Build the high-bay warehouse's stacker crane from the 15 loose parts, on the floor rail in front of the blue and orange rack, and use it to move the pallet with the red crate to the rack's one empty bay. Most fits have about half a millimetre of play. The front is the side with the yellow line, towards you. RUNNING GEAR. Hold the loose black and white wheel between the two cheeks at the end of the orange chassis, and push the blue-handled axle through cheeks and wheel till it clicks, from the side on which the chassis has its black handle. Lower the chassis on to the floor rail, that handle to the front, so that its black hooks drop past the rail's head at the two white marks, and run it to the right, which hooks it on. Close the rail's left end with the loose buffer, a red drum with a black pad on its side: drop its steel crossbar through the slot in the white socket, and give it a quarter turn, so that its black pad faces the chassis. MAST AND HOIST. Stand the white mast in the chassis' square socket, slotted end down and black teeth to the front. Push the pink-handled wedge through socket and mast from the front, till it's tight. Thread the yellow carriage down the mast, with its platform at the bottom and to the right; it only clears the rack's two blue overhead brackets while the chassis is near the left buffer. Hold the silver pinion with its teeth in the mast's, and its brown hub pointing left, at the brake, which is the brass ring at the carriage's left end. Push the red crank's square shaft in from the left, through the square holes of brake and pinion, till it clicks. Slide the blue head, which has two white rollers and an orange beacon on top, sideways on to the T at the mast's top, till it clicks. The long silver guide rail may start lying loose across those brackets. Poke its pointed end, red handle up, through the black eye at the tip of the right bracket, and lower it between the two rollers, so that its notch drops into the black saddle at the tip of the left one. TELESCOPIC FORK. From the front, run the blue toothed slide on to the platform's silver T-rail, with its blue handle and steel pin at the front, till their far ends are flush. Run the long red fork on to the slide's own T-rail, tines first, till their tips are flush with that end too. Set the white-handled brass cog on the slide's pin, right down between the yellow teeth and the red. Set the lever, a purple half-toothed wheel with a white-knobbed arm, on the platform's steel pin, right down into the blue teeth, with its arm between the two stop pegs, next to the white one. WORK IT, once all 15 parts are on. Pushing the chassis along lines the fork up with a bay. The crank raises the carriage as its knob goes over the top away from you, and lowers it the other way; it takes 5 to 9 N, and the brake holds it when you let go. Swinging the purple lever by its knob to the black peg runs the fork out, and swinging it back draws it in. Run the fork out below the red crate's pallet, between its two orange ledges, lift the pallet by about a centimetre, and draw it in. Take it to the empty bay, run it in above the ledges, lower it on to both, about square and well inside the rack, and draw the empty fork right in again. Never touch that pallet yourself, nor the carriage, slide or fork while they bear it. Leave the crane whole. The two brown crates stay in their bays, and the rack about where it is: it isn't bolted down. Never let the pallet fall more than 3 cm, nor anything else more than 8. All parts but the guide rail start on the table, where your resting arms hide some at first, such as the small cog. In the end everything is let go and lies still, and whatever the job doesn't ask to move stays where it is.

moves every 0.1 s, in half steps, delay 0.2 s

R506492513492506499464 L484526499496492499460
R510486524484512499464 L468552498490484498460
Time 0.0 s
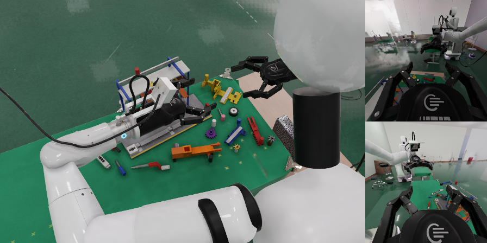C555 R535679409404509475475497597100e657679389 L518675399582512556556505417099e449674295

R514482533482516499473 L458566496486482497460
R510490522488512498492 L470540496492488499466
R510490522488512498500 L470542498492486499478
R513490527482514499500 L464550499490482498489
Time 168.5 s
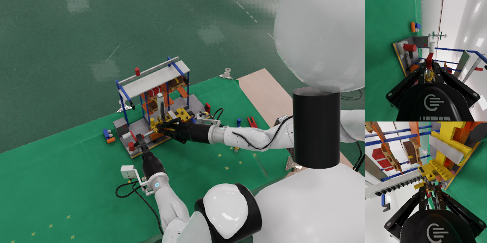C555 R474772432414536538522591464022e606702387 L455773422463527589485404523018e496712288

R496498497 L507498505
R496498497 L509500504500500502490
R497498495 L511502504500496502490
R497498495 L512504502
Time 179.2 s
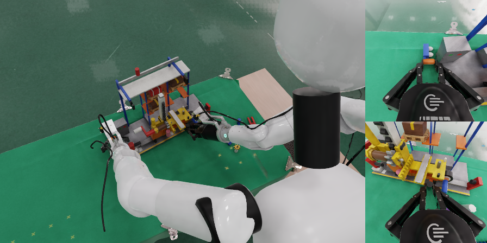C555 R502791445443563552567500574018e603692396 L422798435467569564589499546035e472692328

L492482486
L496486491
Re508510491 L498490491
Re510512490 L498490491
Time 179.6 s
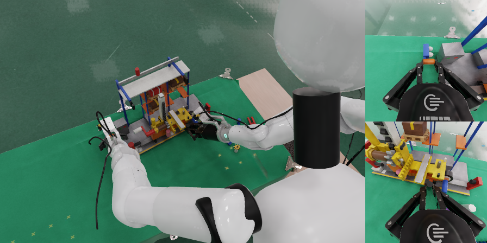C555 R502791445443563552567500574018e603693396 L421793434467569564589500546035e469693322

L498490491
L497490493
L499496494
L501502496
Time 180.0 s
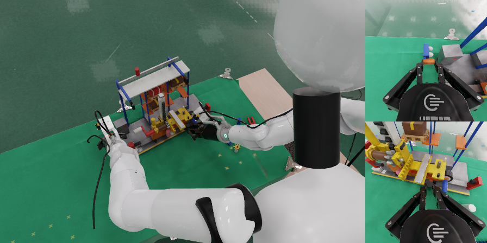C555 R502791445443563552567500574018e604694395 L421790433467569564589500546035e467693320

L503504496
L503504496
L502504498
L503504496
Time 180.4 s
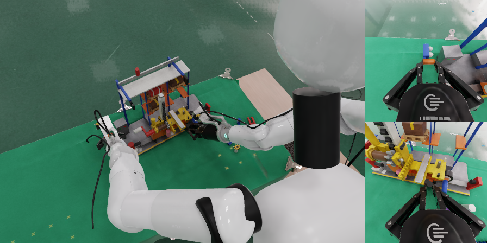C555 R502791445443563552567500574018e604694395 L420789433466569564589500546035e467693319

hold
hold
hold
hold
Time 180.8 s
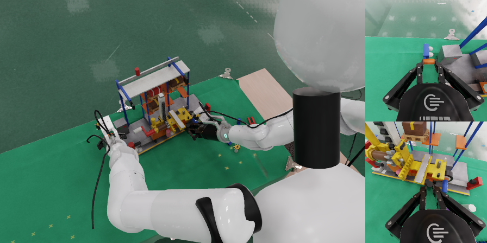C555 R502791445443563552567500574018e605694395 L421789433467569564589500546035e467693318

L498498491513496496490
L495494485530492491490
L495492471534492490490
L498484467535494488490
L507468471536494484490
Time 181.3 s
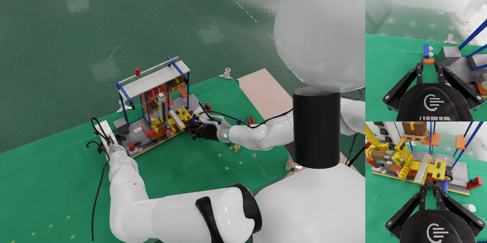C555 R502791446443563552567500574018e605694395 L420789431467562571587490549035e469696312

L512462468536494482490
L523454474534498480490
L529450475532500480490
L536448484529500477490
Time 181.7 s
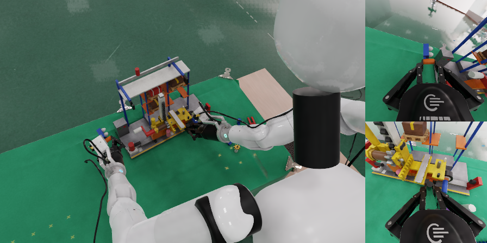C555 R502791446443563552567500574018e605694395 L423783425470546584582467547035e471700300

L541454489526500472490
L541460498520500469490
L537466499516500466490
L534470502515500464490
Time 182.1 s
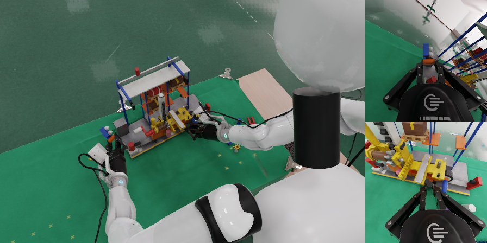C555 R502791446443563552567500574018e605694395 L430774422477534591573444539035e471700293

L532472502513500466490
L546458503512504468490
L566444504514510468490
L582436505516516468490
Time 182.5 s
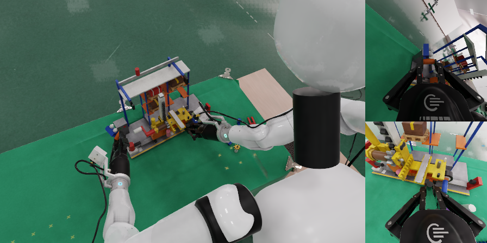C555 R502791446443563552567500574018e605694395 L437768422485530594555423533035e468698291

L588430508518518471490e497494485
L587424514517518473490e501500492
L585426516517516473490
L574426518516514468490
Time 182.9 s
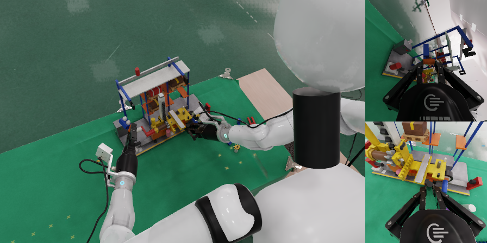C555 R502791446443563552567500574018e605694395 L453755423501521598538409519035e466695288

L566426518516514466490
L559422523516514468490
L556426525512514468490
L545450521508510479490
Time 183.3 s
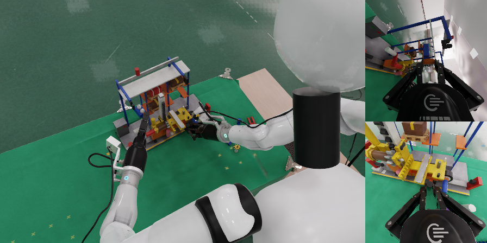C555 R502791446443563552567500574018e605694395 L467740426514508599517402506035e465695289

L530474514506506491490
L521490510
L519490510
L517492509500502498490
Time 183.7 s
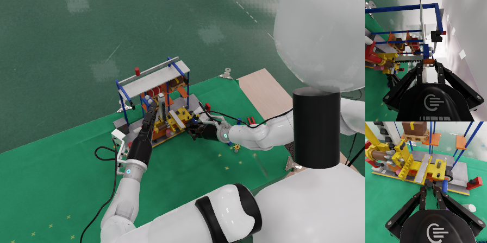C555 R502791446443563552567500574018e605694395 L474732429520501598504400500035e465695292

L513494508501502496490
L513492508
L513492508503500496490
L509494506
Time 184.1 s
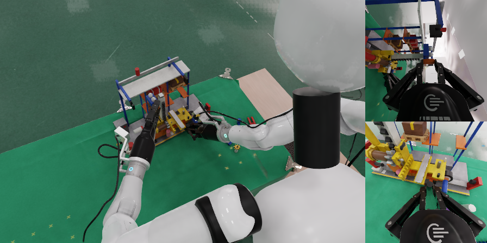C555 R502791446443563552567500574018e605694395 L476731431521501598502400500035e465695293

L504498503
hold
hold
hold
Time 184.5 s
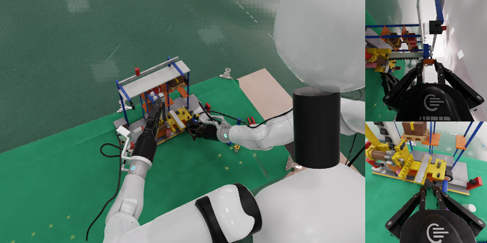C555 R502791446443563552567500574018e605694395 L478730432521499598501400499035e465695293

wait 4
L504500501498500502490
L509500504
L504502503
L498504500
hold
hold
